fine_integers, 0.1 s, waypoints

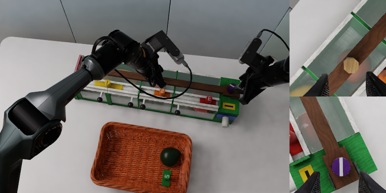R 441 -266 165, 20 36 -91, 88 -47 0, 38. L 455 -8 167, 26 -27 -93, -75 -67 -2, 33. Camera 20 -35 939, 41 5 -91, 12 -99 0
44101,-26575,16534,-24676,-14803,-5373,3776,45521,-767,16687,26914,-12090,5384,3282

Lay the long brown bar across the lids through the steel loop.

44244,-26698,16809,-24789,-14704,-5419,3812,45569,-738,16648,26906,-12077,5376,3420
